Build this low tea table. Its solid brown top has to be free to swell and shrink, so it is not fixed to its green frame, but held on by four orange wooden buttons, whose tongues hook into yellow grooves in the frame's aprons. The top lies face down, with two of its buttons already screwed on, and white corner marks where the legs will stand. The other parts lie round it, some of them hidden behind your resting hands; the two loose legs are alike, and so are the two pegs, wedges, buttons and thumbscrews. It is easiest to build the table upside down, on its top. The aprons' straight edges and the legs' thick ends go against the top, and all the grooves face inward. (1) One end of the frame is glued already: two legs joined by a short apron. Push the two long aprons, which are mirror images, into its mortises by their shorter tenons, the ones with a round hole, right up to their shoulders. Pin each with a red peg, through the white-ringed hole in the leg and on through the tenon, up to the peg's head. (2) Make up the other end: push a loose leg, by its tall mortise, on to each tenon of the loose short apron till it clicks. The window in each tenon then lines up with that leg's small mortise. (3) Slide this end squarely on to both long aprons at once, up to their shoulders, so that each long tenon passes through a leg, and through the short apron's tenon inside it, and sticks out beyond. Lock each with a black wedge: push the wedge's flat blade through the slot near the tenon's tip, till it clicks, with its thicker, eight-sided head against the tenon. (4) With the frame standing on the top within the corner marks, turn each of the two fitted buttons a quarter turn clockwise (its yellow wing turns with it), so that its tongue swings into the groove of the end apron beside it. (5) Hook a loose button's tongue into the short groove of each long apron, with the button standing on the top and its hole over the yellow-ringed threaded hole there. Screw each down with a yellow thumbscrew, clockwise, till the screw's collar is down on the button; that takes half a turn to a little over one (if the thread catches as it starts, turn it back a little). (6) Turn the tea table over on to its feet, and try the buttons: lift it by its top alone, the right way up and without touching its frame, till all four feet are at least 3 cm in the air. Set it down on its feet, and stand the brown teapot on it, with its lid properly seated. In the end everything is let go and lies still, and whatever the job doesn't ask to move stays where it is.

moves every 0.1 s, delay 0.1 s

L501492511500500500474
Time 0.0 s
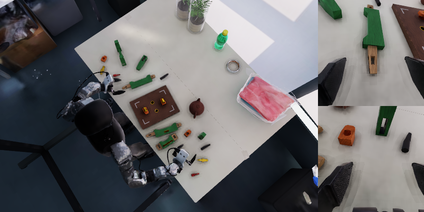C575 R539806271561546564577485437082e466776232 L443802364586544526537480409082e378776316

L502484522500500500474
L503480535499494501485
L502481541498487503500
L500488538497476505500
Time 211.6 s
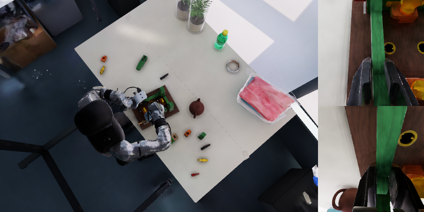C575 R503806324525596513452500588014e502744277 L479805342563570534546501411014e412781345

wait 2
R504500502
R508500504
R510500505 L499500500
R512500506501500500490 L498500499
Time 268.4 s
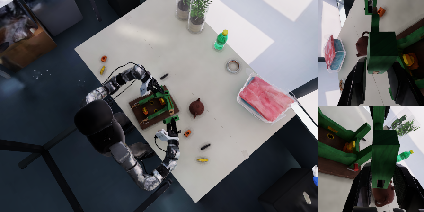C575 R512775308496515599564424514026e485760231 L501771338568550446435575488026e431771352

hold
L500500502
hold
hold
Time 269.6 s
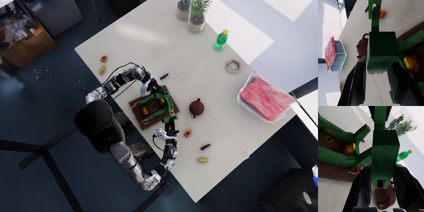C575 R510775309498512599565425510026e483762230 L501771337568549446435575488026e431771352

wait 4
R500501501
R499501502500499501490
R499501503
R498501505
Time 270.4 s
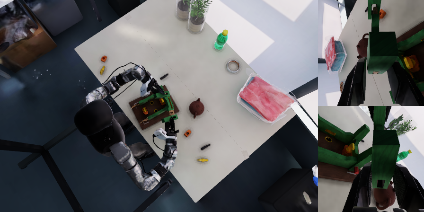C575 R510775310498512599565424510026e483762230 L501771337568549446435575488026e431771352

R498501506
R497500506
R496499507
R497499507
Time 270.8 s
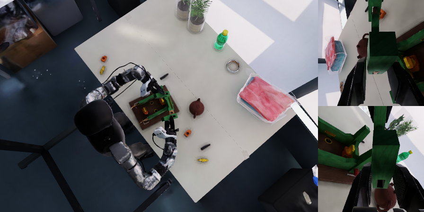C575 R510775311498512599565425510026e483763231 L501771337568549446435575488026e431771352

R497500505
R498500503
R498500502
R498500502
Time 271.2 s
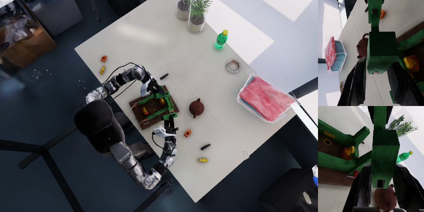C575 R510775313498512599565425510026e484763231 L501771337568549446435575488026e431771352

R498500502
hold
hold
hold
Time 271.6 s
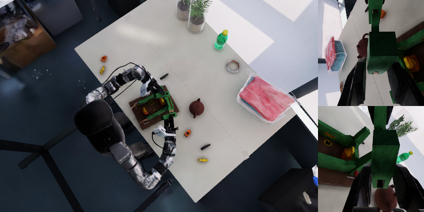C575 R509775313498512599565425510026e484763232 L501771337568549446435575488026e431771352

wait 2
R499499504
R498499507
R497499510 L500500499
R496498510 L501500497e496497505
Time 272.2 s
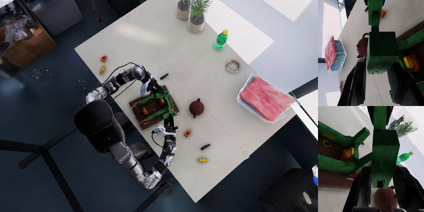C575 R509775314498512599566425510026e484764232 L501771338568550446435575488026e431771352

R496498507 L501500497e495496506
R496498505 L501501495
R497498505 L501500493
R497498506 L501500495
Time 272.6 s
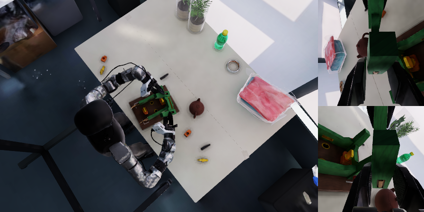C575 R508775317498513599566425510026e484764233 L501771338568550446435575487026e430770354

R496497507 L501500493
R495497505 L501500493
R496497504 L501500492e498499502
R496497500 L499499494e497497503
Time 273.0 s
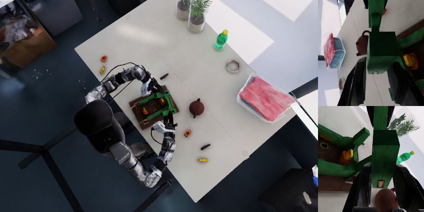C575 R509775318499513599566426510026e485764234 L501771339569551448435575486026e430770354

R497497497 L498498496499503498490
R498496496 L498497497499503499490
R499496497 L500497497498502498490
R499497499 L500498498
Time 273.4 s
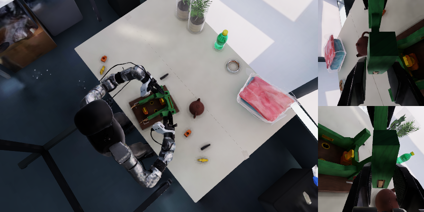C575 R508775317498513599566425511026e485764233 L501771338568550447435575488026e429769355

R500497499 L500498498
R500498499 L500499498
R500498499 L500499498
L500499498
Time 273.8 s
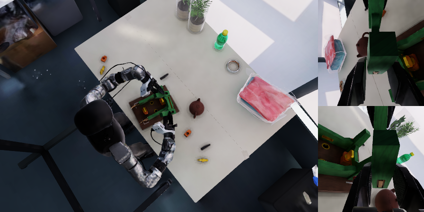C575 R508775317498512599566425511026e485764233 L501771338568550446435575487026e429769355

hold
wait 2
R499500501 L501500497
R499500502499500499490 L502500496
R499500504 L502501495
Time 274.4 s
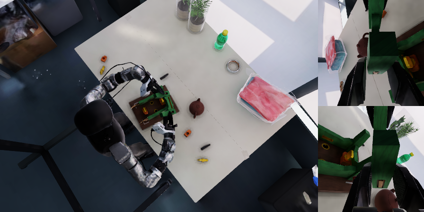C575 R508775317498512599566425510026e485764233 L501771338569549446436575487026e429769355

R498500507 L502501494
R496499509 L502501492
R494499510 L502501490
R493499508 L501500489501503500490
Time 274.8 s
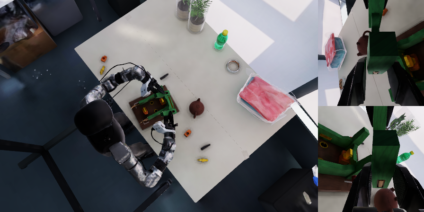C575 R509775318500514599566425511026e485764234 L502771339570550448435575485026e429769355

R492498507 L501499488500504499490
R493497503502497499490 L500498491500504499490
R493497501502497500490 L499497493500504499490
R494497498502497499490 L498497495499504499490
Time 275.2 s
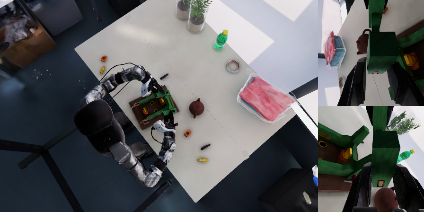C575 R509776318501515599566425511026e485764234 L502772339570550449435575485026e429769355

R496498496502497499490 L498497498499504499490
R497497498 L499497498500503499490e498495504
R498498500 L500498499e498495504
R498499500 L500499498
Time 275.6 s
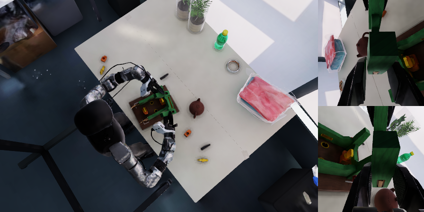C575 R508775317499513599565425511026e485764233 L501771338568550447435575487026e429769355

L500500498
R498499501
R498499501
R498499501
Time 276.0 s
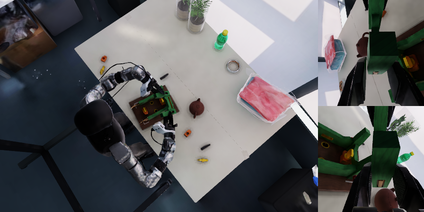C575 R508775317499513599565425511026e485764233 L501771338568550447435575487026e428768355

R499499501
R499500500500499500514
R500501500500499500514
R502500493500500501511
